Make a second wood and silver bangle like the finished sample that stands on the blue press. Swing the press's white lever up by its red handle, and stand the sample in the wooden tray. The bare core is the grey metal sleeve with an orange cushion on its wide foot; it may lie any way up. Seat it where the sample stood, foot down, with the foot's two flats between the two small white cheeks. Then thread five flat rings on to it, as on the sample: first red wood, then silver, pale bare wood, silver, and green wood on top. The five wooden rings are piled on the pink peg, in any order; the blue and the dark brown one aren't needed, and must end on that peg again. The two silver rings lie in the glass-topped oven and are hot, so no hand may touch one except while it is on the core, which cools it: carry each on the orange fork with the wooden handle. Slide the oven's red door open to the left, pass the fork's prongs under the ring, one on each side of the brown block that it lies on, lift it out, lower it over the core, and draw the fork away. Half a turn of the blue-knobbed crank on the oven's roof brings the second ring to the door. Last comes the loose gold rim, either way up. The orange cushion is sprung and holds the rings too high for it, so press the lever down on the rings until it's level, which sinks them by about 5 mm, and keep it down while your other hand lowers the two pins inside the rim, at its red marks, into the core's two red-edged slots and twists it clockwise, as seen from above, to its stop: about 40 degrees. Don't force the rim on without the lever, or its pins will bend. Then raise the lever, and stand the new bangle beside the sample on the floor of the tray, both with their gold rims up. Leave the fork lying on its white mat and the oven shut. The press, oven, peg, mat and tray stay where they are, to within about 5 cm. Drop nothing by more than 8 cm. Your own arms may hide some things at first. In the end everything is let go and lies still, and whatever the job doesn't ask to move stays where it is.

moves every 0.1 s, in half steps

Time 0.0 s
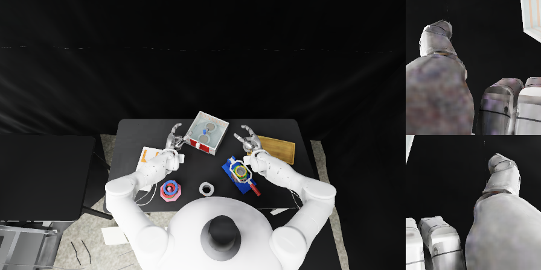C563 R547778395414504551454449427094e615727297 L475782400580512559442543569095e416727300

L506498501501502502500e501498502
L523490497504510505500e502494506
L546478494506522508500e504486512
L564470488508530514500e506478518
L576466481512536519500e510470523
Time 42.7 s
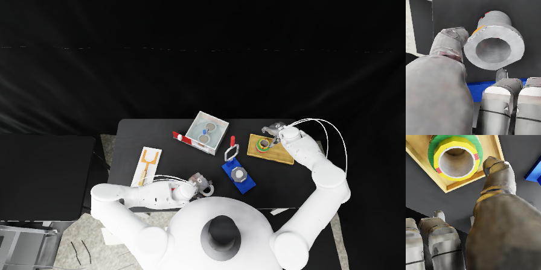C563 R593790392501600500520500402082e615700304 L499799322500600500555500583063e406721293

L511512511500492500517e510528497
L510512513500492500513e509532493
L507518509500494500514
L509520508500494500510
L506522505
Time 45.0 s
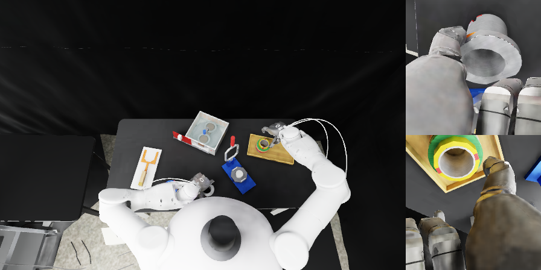C563 R593790392501600500520500402082e615700304 L501806325500600500550500587066e410731291

L500472503e492504486
L500472503e491508482
L499474498
L500486500
hold
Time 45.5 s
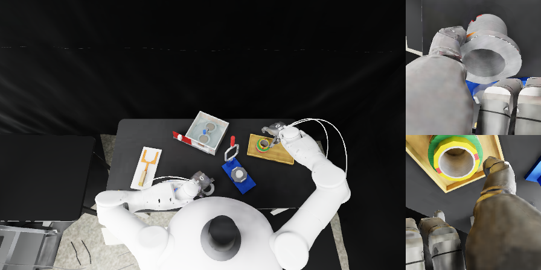C563 R593790392501600500520500402082e615700304 L501800325500600500549500587066e408731288

hold
hold
L501500504499500498500e500502500
L503506513492498496500e504508499
L507514522482494494500e512520499
L512516531476490488500e519530498
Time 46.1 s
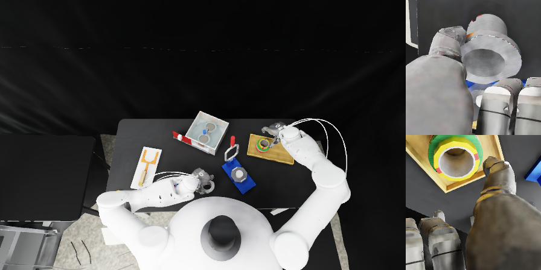C563 R593790392501600500520500402082e615700304 L502802329504600491546506588066e410734288

L517516538468488482500e524538494
L519512541462484474500e528544491
L519504541459480466500e530546487
L516494543454478457500e532548483
L510484543454474447500e533548477
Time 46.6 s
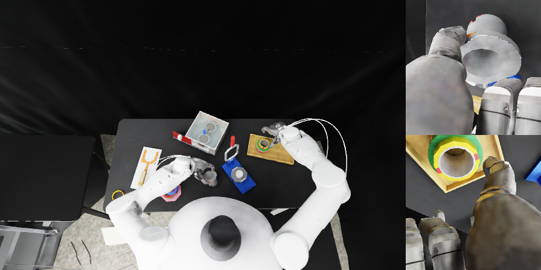C563 R593790392501600500520500402082e615700304 L506803342539582459535528589066e418746285

L500478543457470442500e531546471
L486474541460468440500e532544470
L475472540463468440500e529540469
L464478535471470444500e526532472
L461482528479472453500e522526473
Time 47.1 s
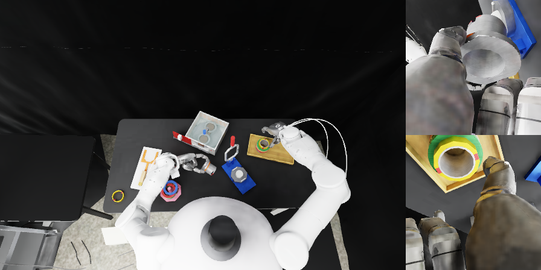C563 R593790392501600500520500402082e615700304 L499797353585532458528540587066e425756277

L466488519485478464500e517518479
L480494510493488478500e510510490
L492498503497496492500e505504496
hold
hold
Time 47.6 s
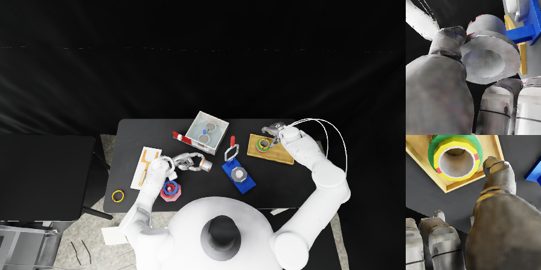C563 R593790392501600500520500402082e615701304 L495796355591519464526541587066e427758275

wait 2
R489510489498500507500e503506498
R458534456491502525500e511518489
R422556416486504544500e524532476
R397562385480510559500e533544461
R388548366476518570500e539548449
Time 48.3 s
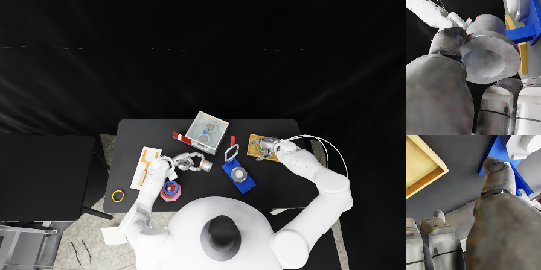C563 R574801372463592489515495401082e621707297 L495796355591518464526541587066e427758275

R390522362475526575500e540546438
R408494372477534574500e542540430
R430474387476542570500e538530425
R455464406475544560500e533520426
R475462426478542547500e528510432
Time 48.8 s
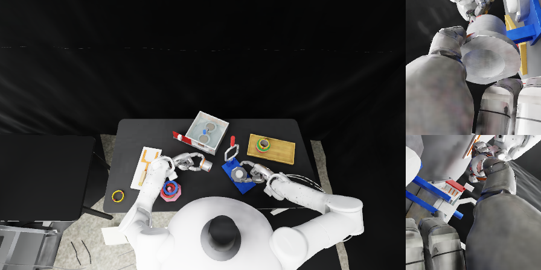C563 R552796341412547498489475404082e630716280 L495796355591518464526541587066e427758275

R491466443480540536500e521500443
R499474460484530525500e515496458
R503484478493518513500e509498475
R504496492498506504500e503498490
hold
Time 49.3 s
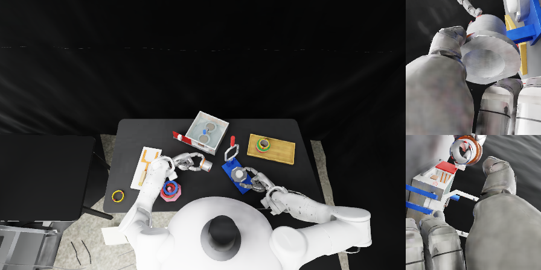C563 R552791334406533511477463410082e633716271 L495796355591518464526541587066e427758275

hold
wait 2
R490502503e496506505
R463506508498498507500e489526516
R432512510497498515500e477554526
R405516508497502522500e464578525
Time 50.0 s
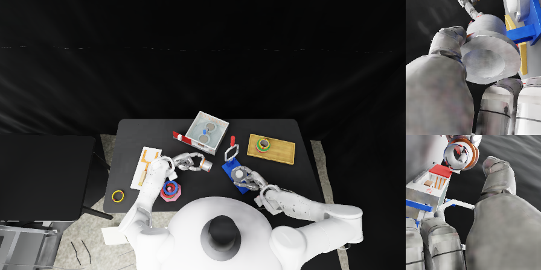C563 R541792337404525511480461410082e630724274 L495796355591518464526541587066e427758275

R391516509495508529500e453598514
R393514510491512535500e444606496
R409512507489518534500e440602478
R432514507485524529500e443588466
R459516506486522524500e455566464
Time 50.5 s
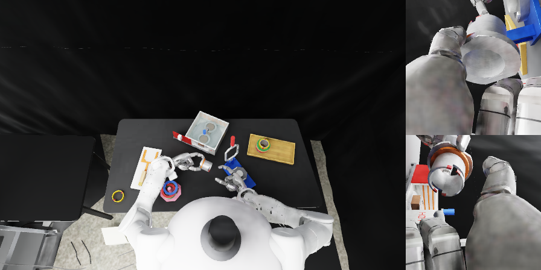C563 R518795340403498526478448417082e616748272 L495796355591518464526541587066e427758275

R480512503491514515500e470538475
R492504499496504505500e490514490
hold
hold
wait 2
R496500511
